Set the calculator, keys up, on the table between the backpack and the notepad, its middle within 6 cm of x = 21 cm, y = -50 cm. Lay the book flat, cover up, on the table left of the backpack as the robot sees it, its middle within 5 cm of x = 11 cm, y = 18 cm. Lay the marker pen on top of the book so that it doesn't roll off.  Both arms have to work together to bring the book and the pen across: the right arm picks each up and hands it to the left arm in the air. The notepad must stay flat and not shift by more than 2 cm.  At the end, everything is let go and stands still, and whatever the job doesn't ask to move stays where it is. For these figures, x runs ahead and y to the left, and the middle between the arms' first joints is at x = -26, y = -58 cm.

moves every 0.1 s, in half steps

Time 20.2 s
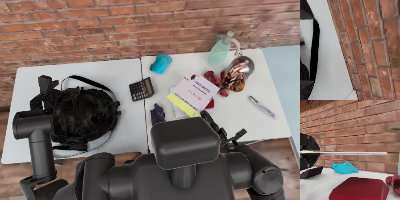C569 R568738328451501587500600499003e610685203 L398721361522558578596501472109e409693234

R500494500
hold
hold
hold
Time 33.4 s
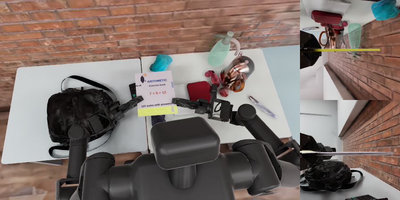C569 R526719335402500521500600500005e632691258 L490719339585500553500400499005e427707230

hold
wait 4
R500500500500498500540
R500500500500498500540
R500500500500500500540
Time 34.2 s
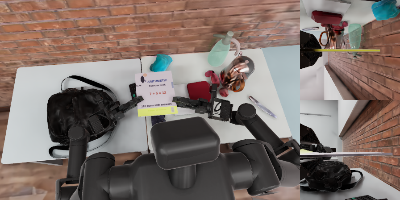C569 R526719335402500521500600500036e632691259 L490719339585500553500400499005e427707230

R500502498500500500524
R498502498500500500512
R500500500500500500505
hold
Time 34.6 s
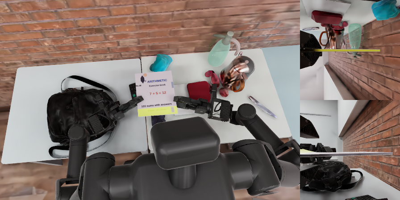C569 R526719335402500521500600500054e632691258 L490719339585500553500400499005e427706229

hold
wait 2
R525500495 L470500497500492500496
R547500489 L438500495500482500496
R557504490 L430502492498480500496
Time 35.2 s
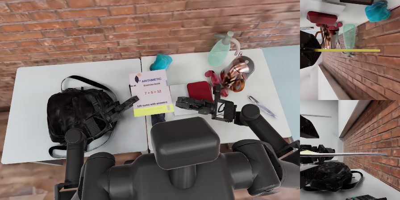C569 R532718334402499521499600500054e635688257 L483719339580500559500400499005e427705225

R559506490500500496500 L431502490498482500496
R562506489501498494500 L429500490500480500496
R559508490 L428500492500480500496
R559510492503498492500 L431502490500482500496
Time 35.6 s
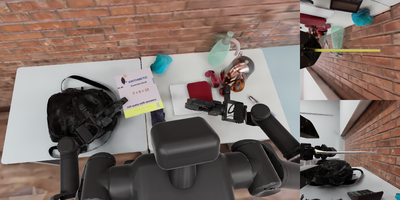C569 R543719331402502519502600501054e640681256 L469719337572499570500400499005e427703217

R561510493505498489500 L428500492500480500496
R559508494508498487500 L430502492500480502496
R559510494508496485500 L430500492500482500496
R561510495508496485500e513472493 L426500492500482500496
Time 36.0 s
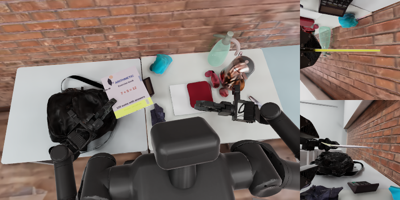C569 R555720330402510517511599507054e644673255 L454719336562499579500400499005e428700212

R559508498508496485500e511478491 L428502492500480500496
R559508496508496485500 L429502490498480500496
R561508497508496485500 L427502490498480500496
R559508496508498485500 L428504492500480502496
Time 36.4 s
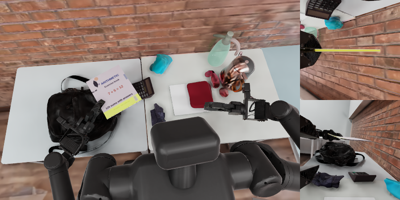C569 R567722329403519515521597514054e646668253 L440719335550500586500400499005e430699207

R559508496508498485500 L431502490500480500496
R561508497508496485500 L427502490500480500496
R559508496508496485500 L429502488500482500496
R559506496508496485500 L429502488498482502496
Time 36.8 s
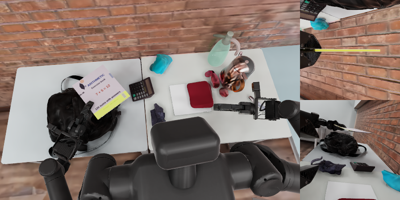C569 R579723328405529513531593520054e647665251 L426719333538500592500400499005e431698205

R559506496508496485500 L427502488498480502496
R557506498508496485500 L429502488500480500496
R557506496508496485500 L429504486500482500496
R561508497508496485500 L427502486498480500496
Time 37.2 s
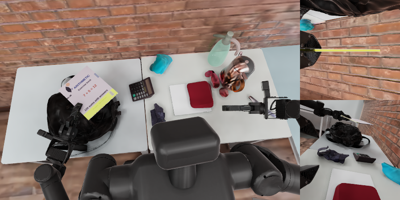C569 R590725327408539512540587527054e648662249 L412719331525500597500400500005e433697203

R557506496508498487500 L431502486498480500496
R559506496508498487500 L431504484500482500496
R561506497510496485500 L427504484500482502496
R557508496508496485500 L427502484498482502496
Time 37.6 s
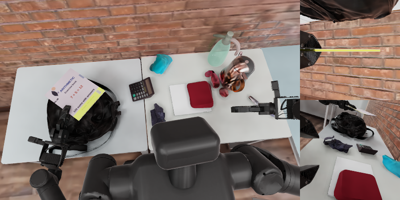C569 R601726327412546512547582533054e648660247 L399720329514501599500400501005e433697202

R557508496508496487500 L431500484498482500496
R561508497508496485500 L428502482500480500496
R557506496508498485500e498500486 L432504482500480500496
R557506496509498487500e498502484 L431502484500482502496
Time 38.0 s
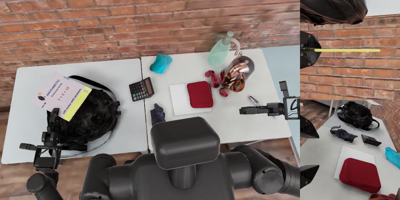C569 R614728326418556512556573540054e648658245 L384721325499502600500400502005e434697202

R559506496509496487500 L429500484498482502496
R557506496508496487500 L429500484498482502496
R557508496508496485500 L431498484500482500496
R559510496508496483500 L428500482500480500496
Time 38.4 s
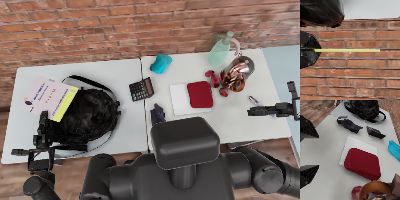C569 R626730325424564513561564546054e648657243 L369721322486503599500400503005e434697202

R557508496508498485500 L432500482500482502496
R557508496509498487500 L434500483500482502496e490498503
R561512497510496485500 L430502482498482502496
R557512498508496485500 L433502485498484502496
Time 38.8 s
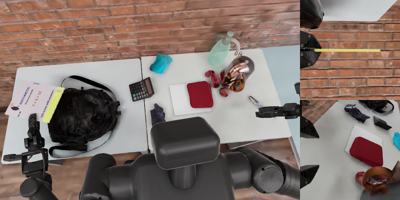C569 R636732325430570515566555551054e648657242 L357722318474503597500400503005e432697203

R556512500508496485500 L432508482498482500496
R560514501510496483500 L429510484498482500496
R556516500510496483500 L435512485498484502496
R556516500508496483500 L439522487496484504496
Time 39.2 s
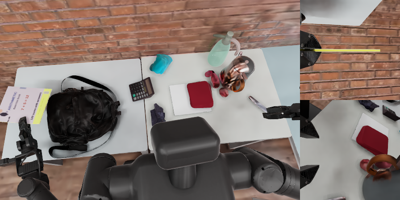C569 R649735325440578518570541558054e648657241 L342726314461506592500400506005e430698207

R558518500508496483500 L441532487494484501496
R554520500510496483500e498512500 L447534488496488500496
R554520502510494483500e498514500 L457544491494490501496
R556520506510496483500 L460558494492492501496
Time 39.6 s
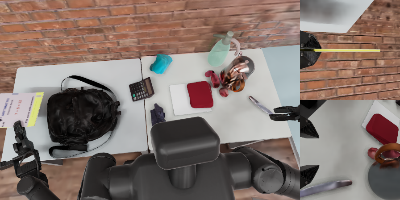C569 R660739325449583521572528563054e648658241 L332735311453509588499401510005e427699211

R553520508510496483500 L468558496492494501496
R551520508510494483500 L476560497490494501496
R551522508510496483500 L484564500490496499496
R547520507510496485500 L488560501492498499496
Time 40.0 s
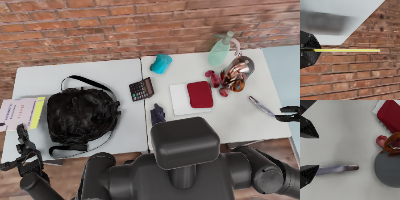C569 R670742327458587526573515567054e648659242 L328746310450515585499401516005e424700216

R528512503505498490500 L492534501
R524510505503498492500 L496528504496500500496
R523510507505496490500 L496528504496502502496
R524512505505498492500 L496528502496502502496
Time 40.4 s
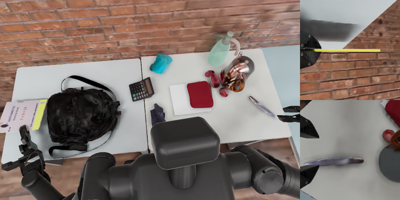C569 R676745328464589528572507569054e648660243 L326755310450518584499402520005e422700220

R520510504505498494500 L498524502496500500496
R518508504503498494500 L500518504
R512504503 L498514504498500502496
R510504503502500496500 L498512502
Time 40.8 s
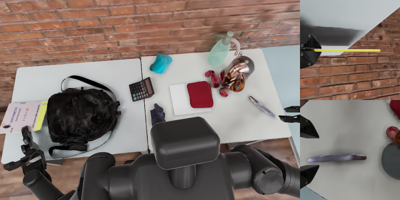C569 R679746328467589530571503570054e648660244 L326759310449519584498402522005e421700223

R512504503503500494500 L498510502498502500496
R512506501 L498510502
R510506501502498496500 L498508504498500502496
R506502503 L500506504
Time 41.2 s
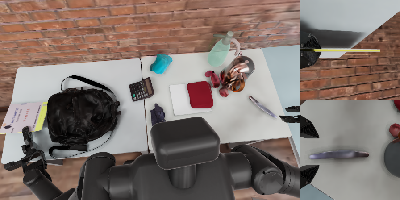C569 R681747328469590531571500571054e648660245 L326761310449521584499403523005e420700224

hold
hold
hold
hold
R497510506 L502506496489500487522
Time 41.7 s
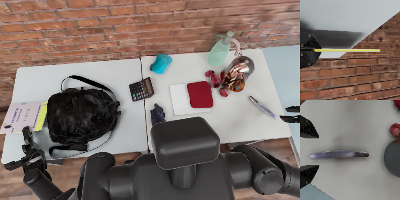C569 R681748329469590531571500571054e648661245 L326762310450523583496403525007e420700224

R495520511 L503514492481498474522
R493526511 L506510487479498474518
R492526513 L510512483479498474507
R492526513 L517506470488498485500
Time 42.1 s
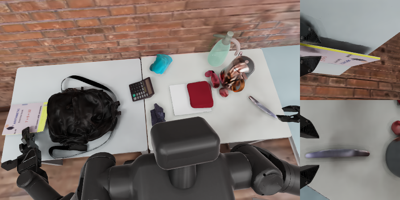C569 R680753331469590531571500571054e648662248 L328764308455544578478410538026e421699219

R492526513 L523498458496500496500
R492526513 L528500449
R492526513 L525492452
R493522511 L518464466
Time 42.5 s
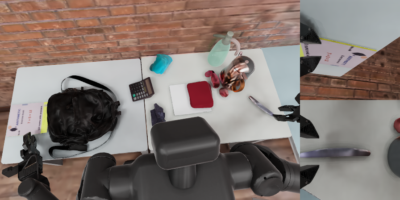C569 R679758333469590531571500571054e648664252 L333763300455545577477411539026e426699211

R495518510 L515442473
R495516510 L510428479
R495516510 L515432488498504502500
R493516509 L519432496496508500500
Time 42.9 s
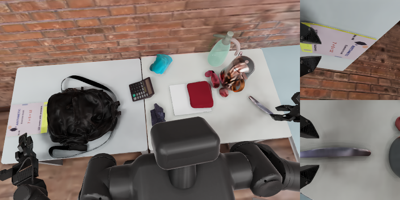C569 R677762335469590531571500571054e647666254 L336749297457546578477411540026e430696204

R495516508 L522428502496510500500
R498510504 L512456499498506502500
R498512504 L516458504498508502500
R495516506 L525448507496512498500
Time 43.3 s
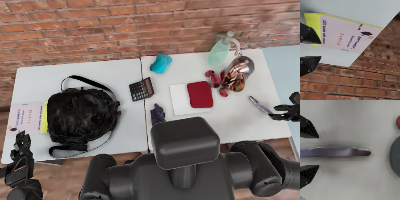C569 R677764336469590531571500571054e646667255 L340739299462547580479412542026e430694200

R493518505 L527436511496514500500
R496510504 L517456506498510502500e499492494
R498508504 L513466506498508502500e498496498
R498510504 L511468505498506500500
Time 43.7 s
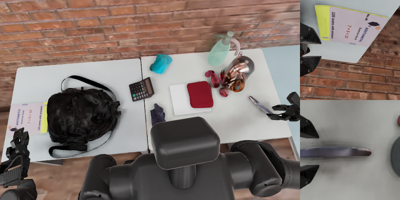C569 R676767337469590531571500571054e646669256 L343730300468548581482412545026e429691198

R498510502 L513466508498506500500
R498506502 L512474503498506500500
R498506502 L510478503
R498506500 L506484501498504502500
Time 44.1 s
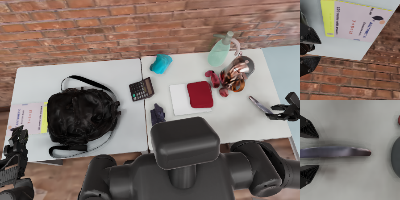C569 R675768337469590531571500571054e645670257 L346725302470549582483413546026e429690197

R500506500 L506486501
R500504500 L506488501496504500500
R500504500 L506488501
R500504500 L504486500
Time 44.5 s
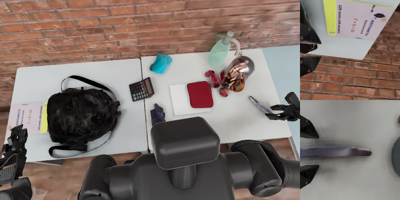C569 R675769338469590531571500571054e645670258 L347722302472550582484413547026e428689197

L504492500500502500500
hold
hold
hold
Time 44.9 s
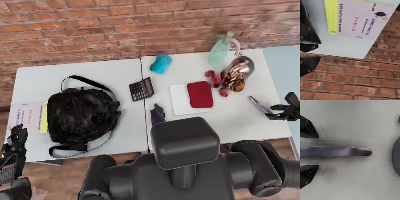C569 R675769338469590531571500571054e645671258 L347721302473549583484413547026e428689197

hold
hold
R498500500500500500460
R498500500500500500460
R500500500500500500460
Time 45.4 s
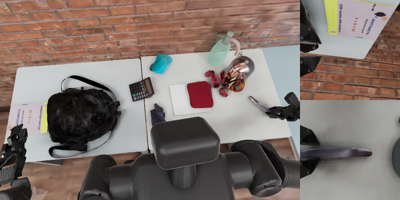C569 R675769337469590531571500571024e645671258 L347721302473550582484413547026e428689197

R502500500500500500473
R500500500500500500478
R498500500500500500478
R500500500500500500478
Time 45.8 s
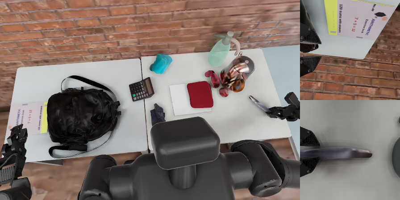C569 R675769337469590531571500571022e645669256 L347721302473550582484413547026e428689197

R500460484
R498422468
R488410448
R475418435
